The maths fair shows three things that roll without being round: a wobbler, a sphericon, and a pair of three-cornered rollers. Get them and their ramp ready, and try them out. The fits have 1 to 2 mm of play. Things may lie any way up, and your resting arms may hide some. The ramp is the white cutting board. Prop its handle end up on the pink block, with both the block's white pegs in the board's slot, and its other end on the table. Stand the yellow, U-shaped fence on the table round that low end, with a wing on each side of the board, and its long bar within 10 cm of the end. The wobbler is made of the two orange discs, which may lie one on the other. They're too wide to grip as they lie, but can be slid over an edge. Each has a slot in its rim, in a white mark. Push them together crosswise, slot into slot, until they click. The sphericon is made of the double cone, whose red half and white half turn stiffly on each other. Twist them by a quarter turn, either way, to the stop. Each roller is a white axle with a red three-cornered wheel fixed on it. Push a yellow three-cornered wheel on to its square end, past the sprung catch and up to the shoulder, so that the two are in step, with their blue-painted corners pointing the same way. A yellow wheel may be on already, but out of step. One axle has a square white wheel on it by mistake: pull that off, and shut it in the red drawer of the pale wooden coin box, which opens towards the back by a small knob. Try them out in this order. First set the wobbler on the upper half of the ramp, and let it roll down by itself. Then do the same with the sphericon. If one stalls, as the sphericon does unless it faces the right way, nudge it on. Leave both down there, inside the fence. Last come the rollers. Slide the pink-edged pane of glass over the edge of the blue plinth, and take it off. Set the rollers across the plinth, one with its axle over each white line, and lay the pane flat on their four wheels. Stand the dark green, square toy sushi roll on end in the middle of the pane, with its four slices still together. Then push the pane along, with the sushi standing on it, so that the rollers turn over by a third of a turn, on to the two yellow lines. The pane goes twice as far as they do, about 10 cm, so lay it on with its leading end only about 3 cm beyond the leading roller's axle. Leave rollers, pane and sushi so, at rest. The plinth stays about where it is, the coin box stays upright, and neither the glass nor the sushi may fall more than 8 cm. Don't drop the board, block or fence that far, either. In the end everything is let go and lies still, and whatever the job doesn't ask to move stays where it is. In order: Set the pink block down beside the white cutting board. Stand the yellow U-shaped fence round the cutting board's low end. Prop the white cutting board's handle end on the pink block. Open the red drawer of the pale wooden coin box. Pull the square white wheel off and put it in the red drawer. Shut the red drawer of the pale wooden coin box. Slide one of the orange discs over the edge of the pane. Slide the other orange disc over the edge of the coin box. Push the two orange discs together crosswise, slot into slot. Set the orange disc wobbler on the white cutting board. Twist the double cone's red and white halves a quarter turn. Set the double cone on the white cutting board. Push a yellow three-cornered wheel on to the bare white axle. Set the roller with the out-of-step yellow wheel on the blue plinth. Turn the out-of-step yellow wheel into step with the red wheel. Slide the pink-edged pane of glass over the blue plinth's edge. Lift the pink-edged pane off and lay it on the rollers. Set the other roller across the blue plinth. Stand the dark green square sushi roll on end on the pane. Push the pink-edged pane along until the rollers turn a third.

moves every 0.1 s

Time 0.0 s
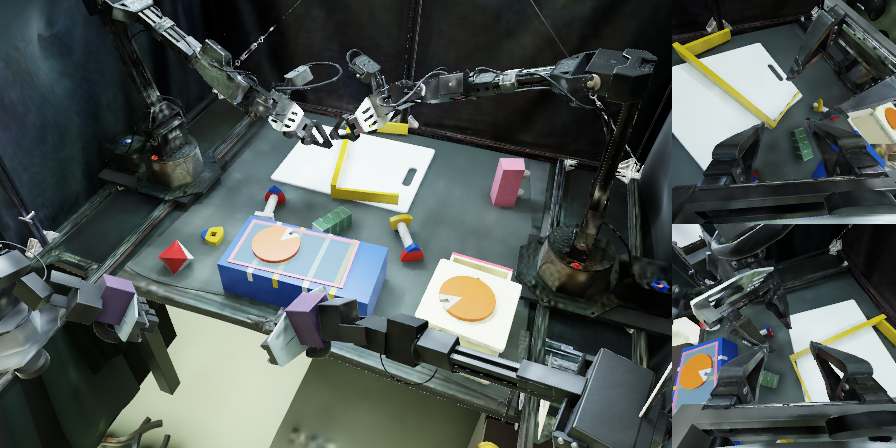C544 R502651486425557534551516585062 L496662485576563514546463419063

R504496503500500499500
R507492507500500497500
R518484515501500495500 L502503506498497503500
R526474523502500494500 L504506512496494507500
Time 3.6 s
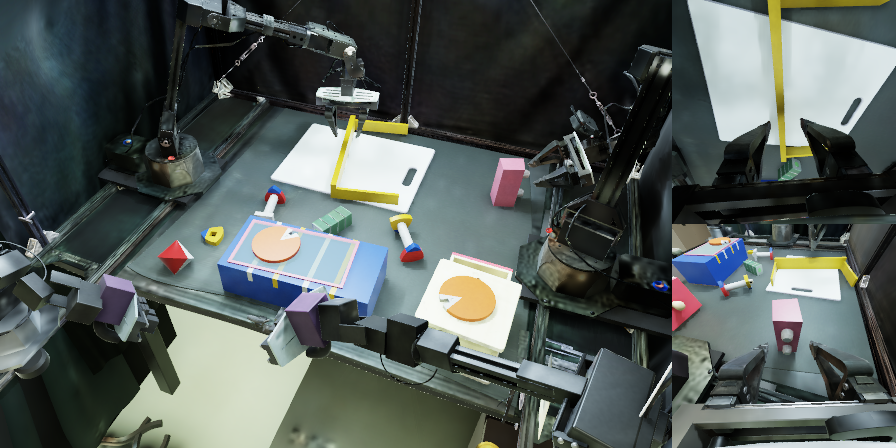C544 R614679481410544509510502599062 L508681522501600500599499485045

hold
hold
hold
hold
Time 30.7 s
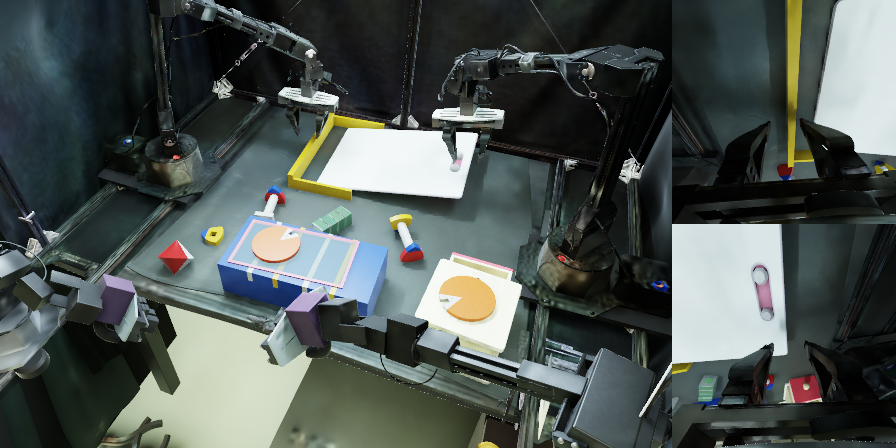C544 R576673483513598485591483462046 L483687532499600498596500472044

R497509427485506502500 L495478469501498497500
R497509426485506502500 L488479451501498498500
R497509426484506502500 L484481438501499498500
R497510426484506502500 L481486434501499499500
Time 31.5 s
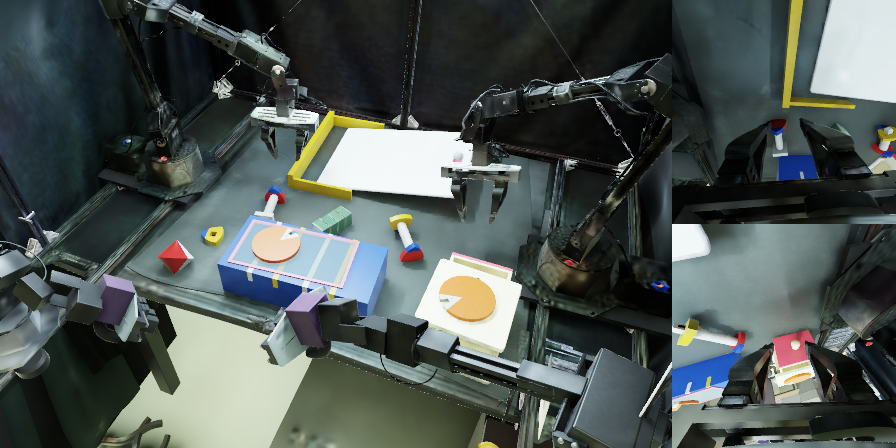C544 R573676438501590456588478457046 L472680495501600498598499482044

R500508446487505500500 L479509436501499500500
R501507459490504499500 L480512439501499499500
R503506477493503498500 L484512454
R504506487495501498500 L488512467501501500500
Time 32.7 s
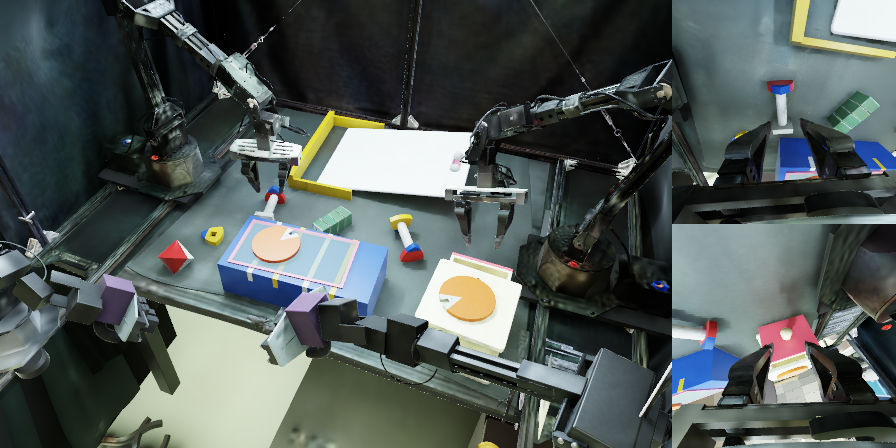C544 R572678422499584446586473456046 L464684470501600499599499485044

hold
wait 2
R499502498500499500500 L499504500501500500500
R497505496 L498507499502500500500
R496511490499498501500 L498515499503500500500
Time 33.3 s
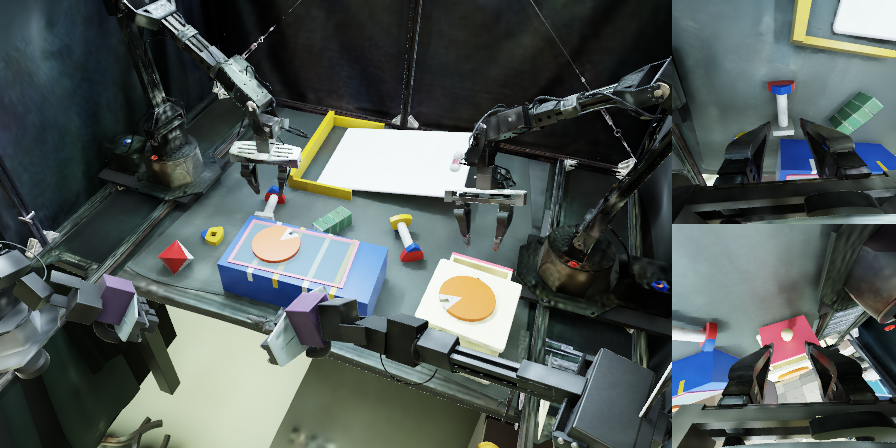C544 R572680422499584445586473456046 L464686470501600501599499485044

R495516486499497501500 L497520500
R497512489 L498515501
R498511490 L499513501
R499511490 L500513501
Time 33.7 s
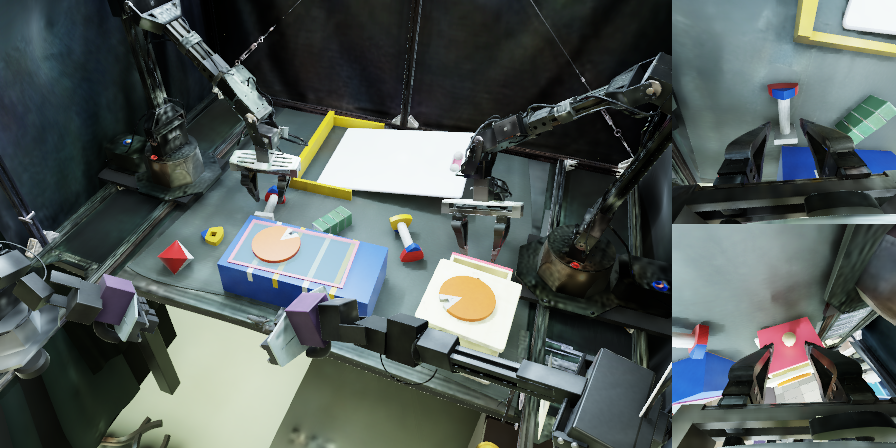C544 R571684418499583445586473457046 L463692470501600502599499485044

R500511490 L500514500
R500508493 L500510501
R500507494 L500508501
R500506493 L500508501
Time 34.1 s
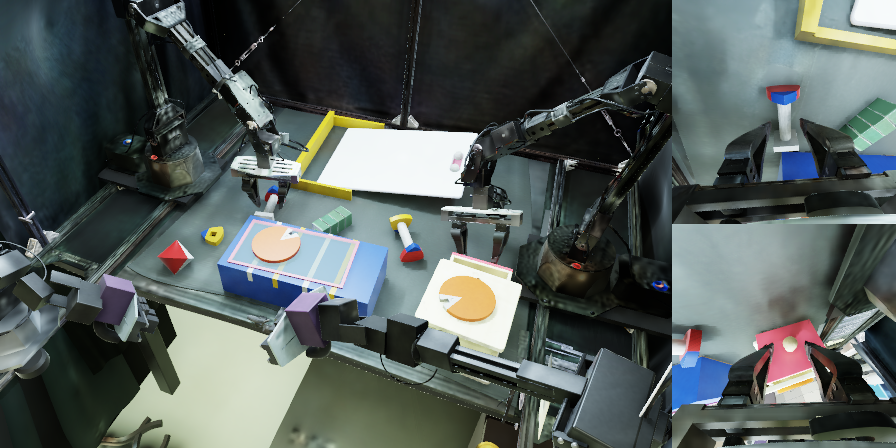C544 R571687416499583445586473457046 L463696470501600502599499485044

R501507493 L500508501
R500506493 L500508501
R500506494 L500507502
R500505494 L499506502
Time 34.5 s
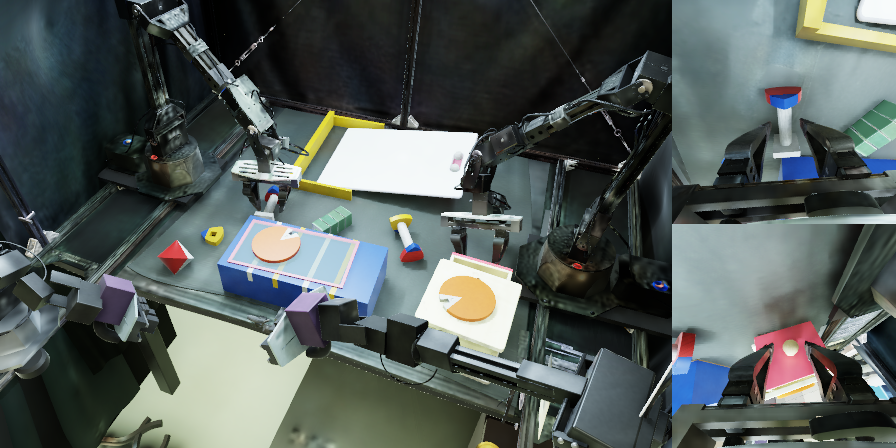C544 R571689415499583445586473457046 L463698470501600502599499485044

R500503496 L500503501
R501502497 L500502501
R501500498
R501500498
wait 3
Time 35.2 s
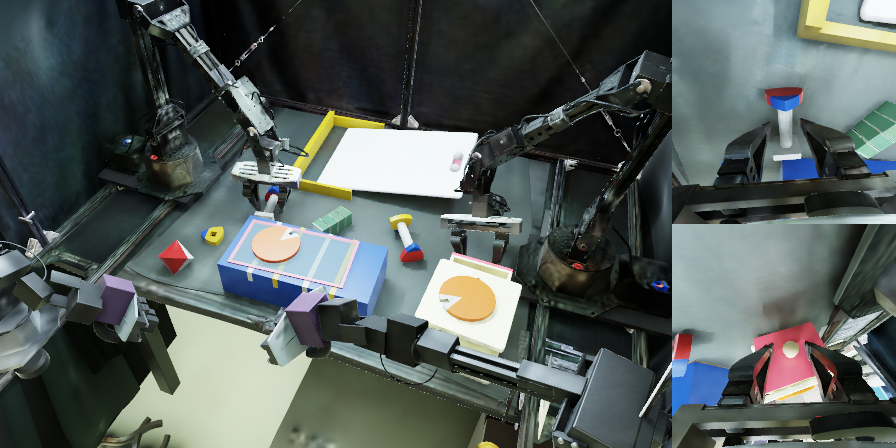C544 R571690414499583445587473458046 L463699470501600502599499485044

hold
hold
hold
hold
R500500500500500500460 L501499501501500499460
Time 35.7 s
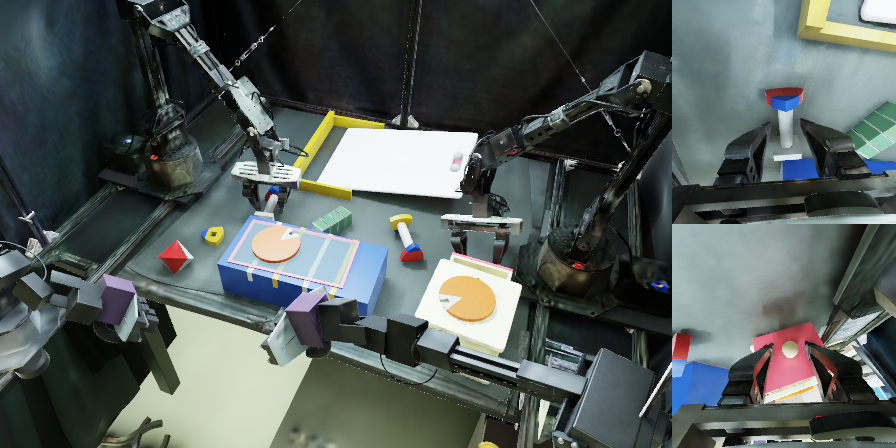C544 R571690414499583445587473458046 L463699470501600502599499485044

R500500500500500500460 L501500501501499499460
R500500500500500500468 L500500500500500500471
R500500500500500500477 L499500499500500500484
R500500500500500500477 L500500500500500500484
R500500500500500500477 L500499499500500500484
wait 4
R502500505 L500490499
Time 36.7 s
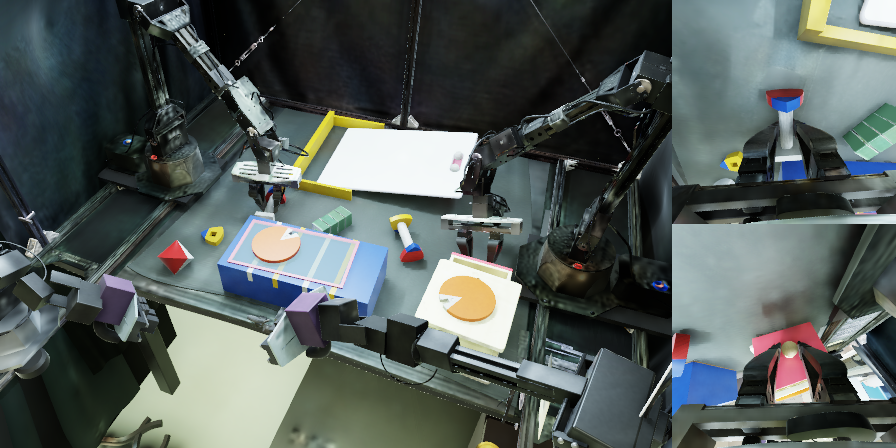C544 R571690414499583445587473458024 L463699470501600503599499485017

R504500509 L501481500
R504501508 L502482499
R505501512 L504482497
R506501514 L504483497
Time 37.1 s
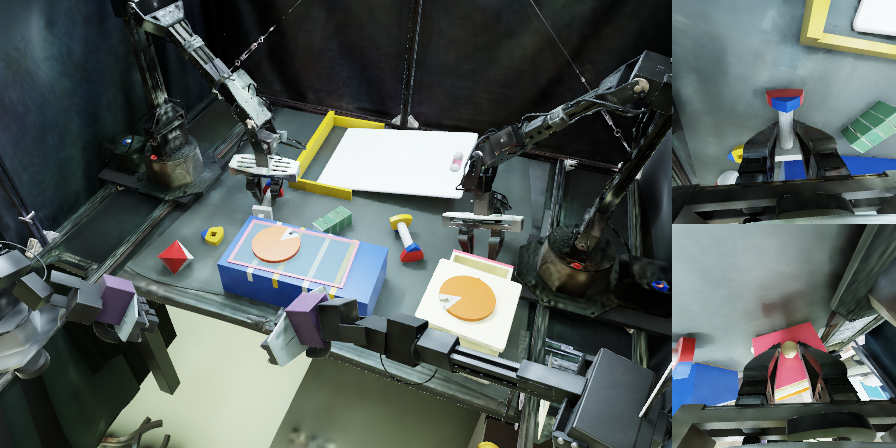C544 R572690416499583444587473458024 L462694471500600504599500486017

R506501516 L505483497
R505501514 L505486497
R504500512 L505488497
R503500509 L505491497
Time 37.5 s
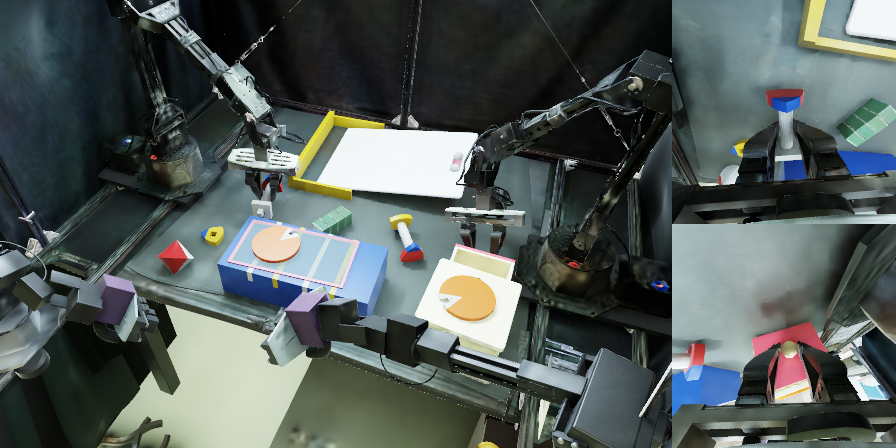C544 R574690420499583444587473458024 L462691471500600504599500486017

R503500510 L505493497
R503501510 L505495497
R504500511 L505495497
R503500509 L505496497
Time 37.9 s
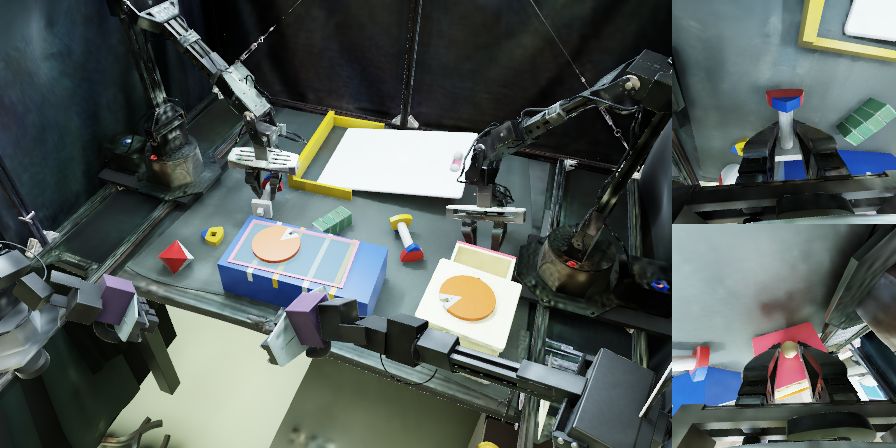C544 R575690422499583444587473458024 L462690471500600504599500486017

R502500507 L504496497
R501500505 L503497498
R500500504 L502498499
R500500504
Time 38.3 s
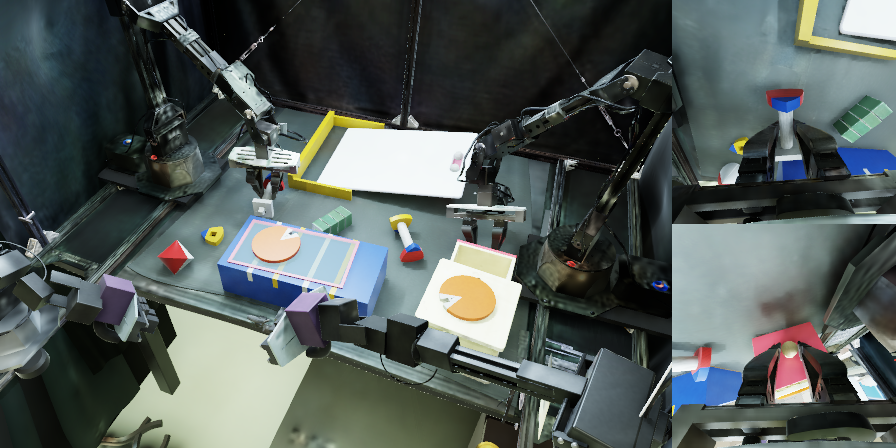C544 R575690423499583444587473458024 L463689470501600503599499486017

R500500504501500500521
R500500503500500500521
R500500502500500500517
R498499501
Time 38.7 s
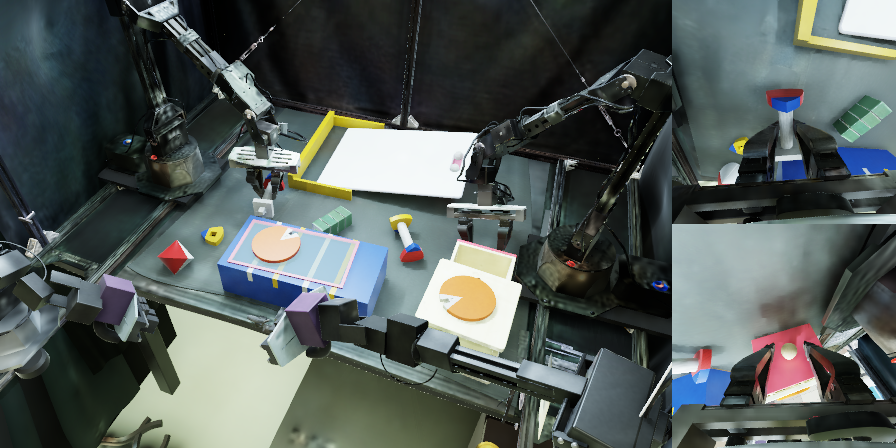C544 R576690424500583444587473459043 L463689470501600503599499486017

R498499501
hold
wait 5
R501496504 L506500493496501497490
R502492509 L512501486493502494490
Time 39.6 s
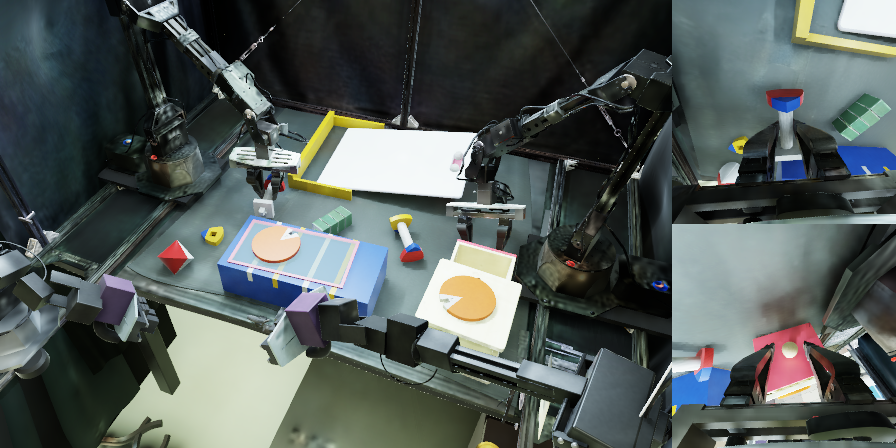C544 R575690424500583444587472459043 L464689469503600501599497485017

R502480519 L528499474486504487490
R501470526501501502500 L539497465481505482490
R495464533499505507500 L550491462478503476490
R488461537497509512500 L557487466479500474490
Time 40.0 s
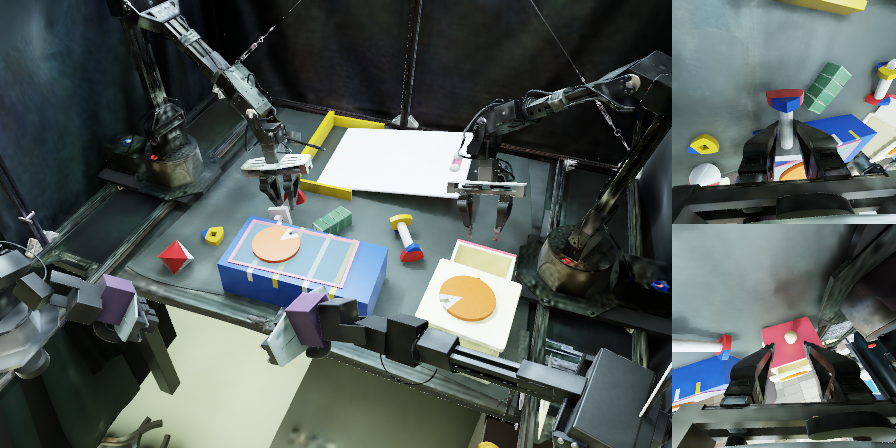C544 R575682432497582443587474458043 L475687457522596481595474480017

R478462542493516519500 L561481476482498471490
R469464544491521525500 L562475482484496469490
R465466547489524528500 L562469494487493468490
R463466547489525530500 L561467506490490468490
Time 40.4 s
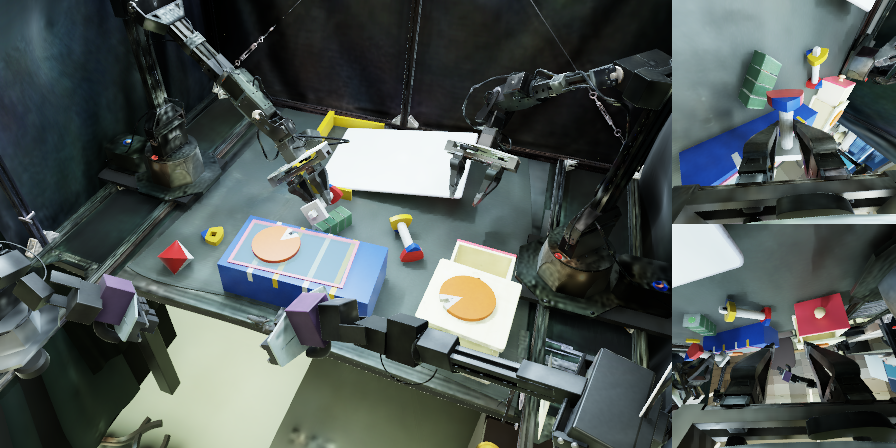C544 R564668449457567440577494437043 L499675449559572464575434492017

R462465547489525531485 L558464520495486468490
R463465548489525530485 L554463529498485468490
R463464549489525531491 L546463541501481470490
R463463550489525531500 L541462548504479471490
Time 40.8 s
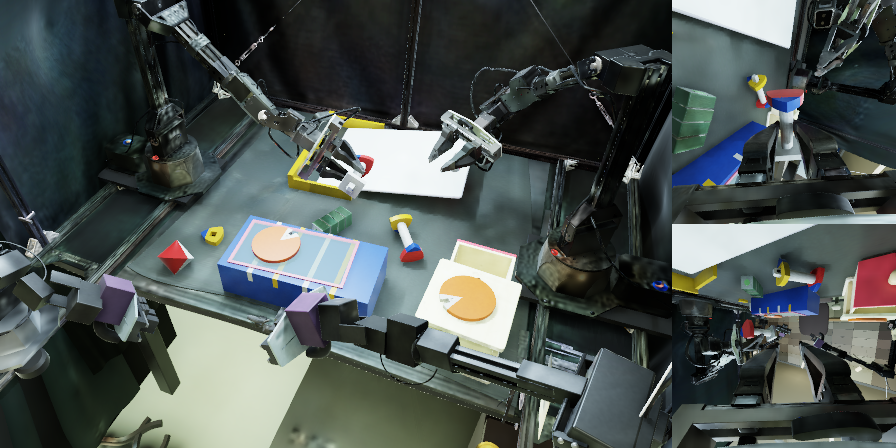C544 R553659463424541449558506418029 L515662456584546472548412503017

R465464548489524530500 L531464556508476473490
R467465546490524529500 L525465561509474475490
R474471536492519523500 L516468564511473478490
R481478526495513517500 L509471565512473481490
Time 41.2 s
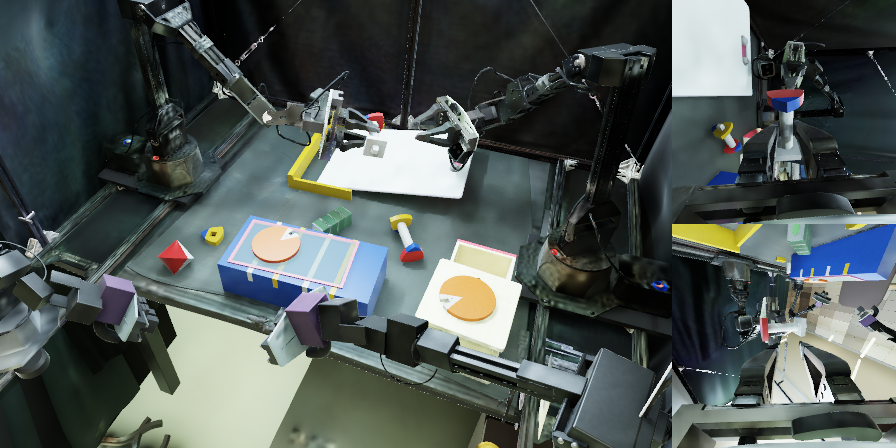C544 R541648480404505473527508404029 L525646476599515506515401502017

R489487512497506509500 L502479553510479487490
R494492504499502504500 L499486541508484491490
R497494500 L498496525505490496490
R497495498 L498501514504495498490
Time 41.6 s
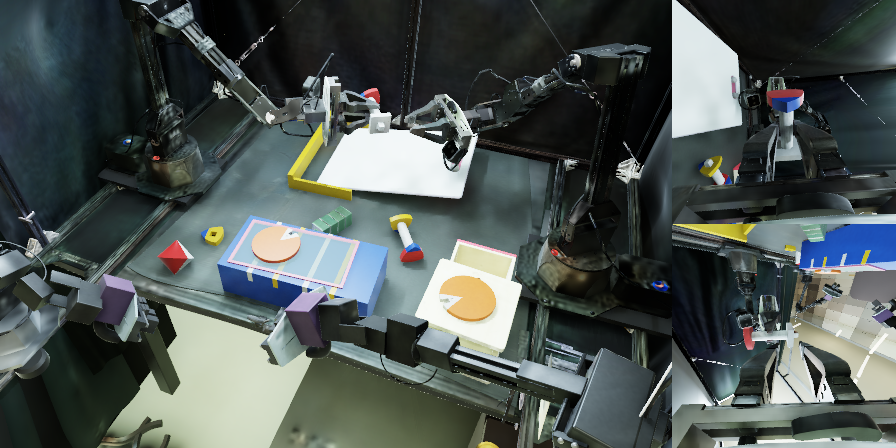C544 R540647482403500477523507403029 L525640488597504523504400497017

R497495498 L499503509503497500490
R498495498 L499504506
R499496498 L499504506
R499496499 L499503506
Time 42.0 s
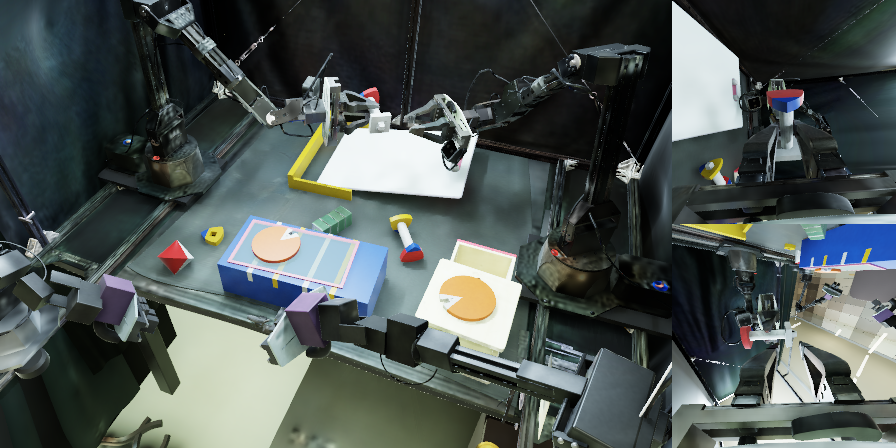C544 R539647482403499477523508403029 L525641488597503524504400496017

R499497499 L499502505
R500498499 L500502504
L500501502
hold
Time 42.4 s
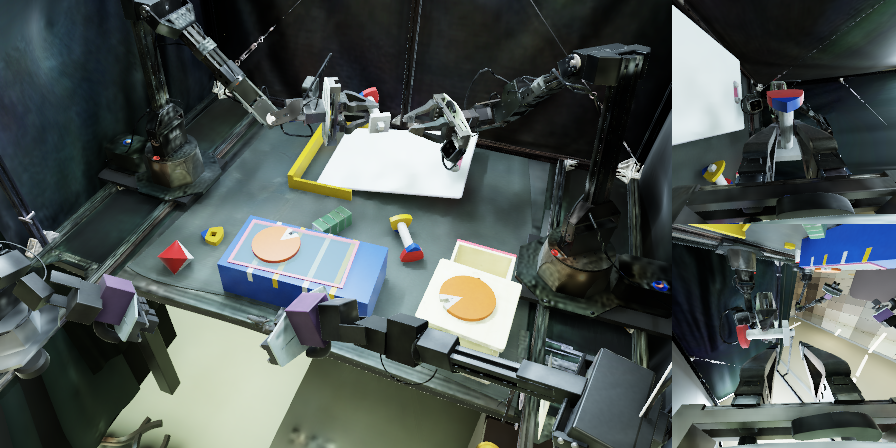C544 R539646482403499476524508403029 L525641489597503525505400495017

hold
hold
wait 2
R497497500500501501500
R494494499
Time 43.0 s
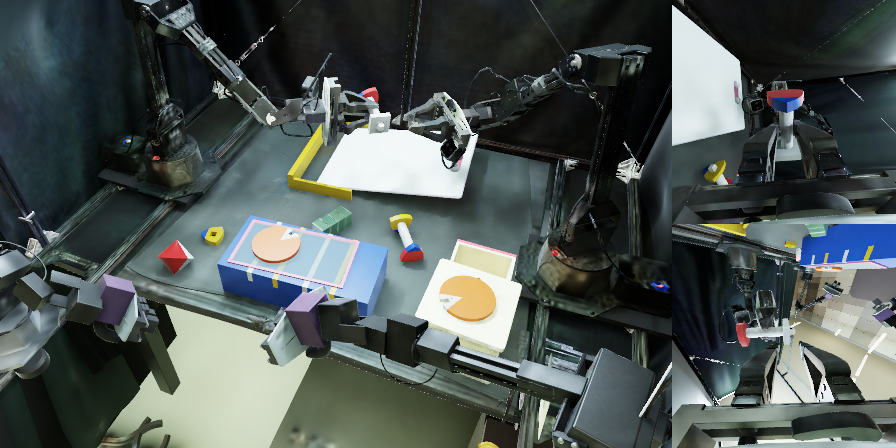C544 R539646482403499477523508403029 L525641489597503525505400495017

R488493498499502501500
R484493498
R488496498
R489499498
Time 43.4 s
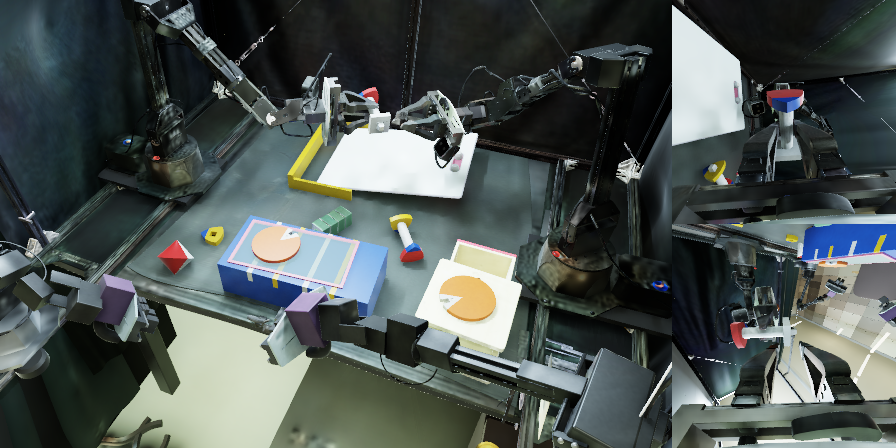C544 R534643480403498478522508403029 L525641489597503525505400495017

R489499499
R489499499
R490499499
R491500500
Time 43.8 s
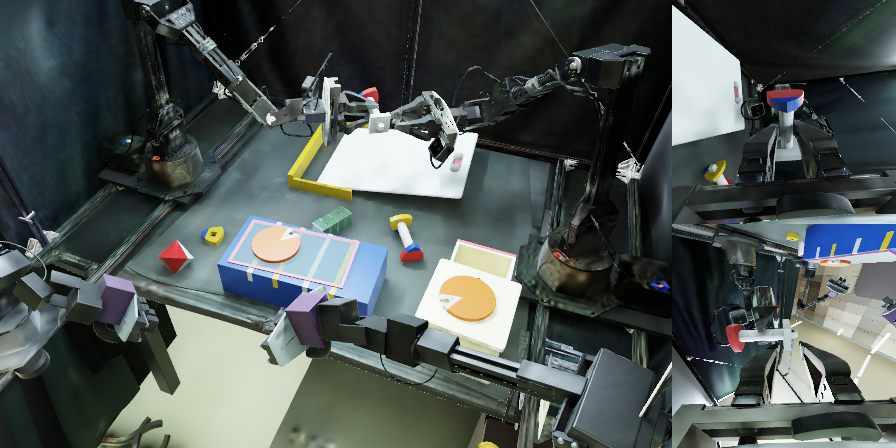C544 R531643480402498478522508403029 L525641489597503525505400495017

R491500500
R493501501
R493501501
R494502501
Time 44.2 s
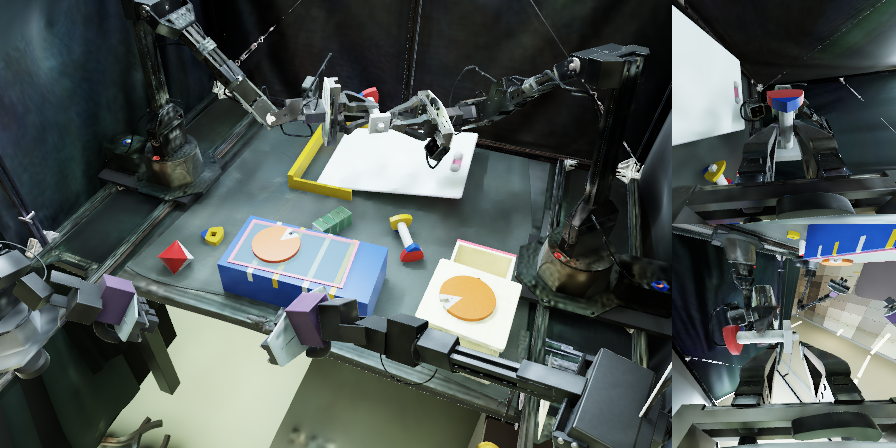C544 R529642479402498478522509403029 L525641489597503525505400495017

R495502501
R497503501
R499503502
R499503503
R499503502
R499502502
R499503502
R499503502
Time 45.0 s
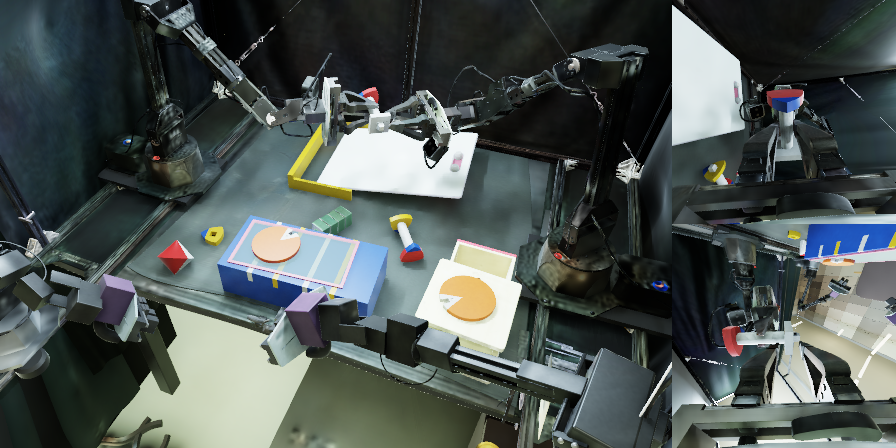C544 R528643479402498478521509403029 L525641489597503525505400495017

R500502501
hold
hold
hold
R500500500500501500472
